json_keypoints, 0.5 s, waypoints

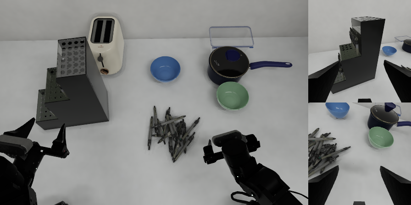R 245 -224 128, 75 4 -66, 20 -96 18, 88. L 242 302 281, 96 -18 -20, -19 -98 -2, 88. Camera 0 0 902, 44 1 -90, 0 -100 -1
{"right": {"points": [154.6, -227.9, 206.4, 234.0, -171.8, 117.8, 256.0, -275.5, 137.4]}, "left": {"points": [126.7, 323.8, 305.1, 231.8, 248.8, 280.1, 252.5, 354.6, 281.8]}}

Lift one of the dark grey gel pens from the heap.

{"right": {"points": [185.5, -184.1, 241.8, 234.9, -128.2, 133.5, 272.0, -227.5, 152.7]}, "left": {"points": [144.4, 332.7, 393.6, 237.7, 244.5, 365.0, 272.2, 346.6, 365.8]}}
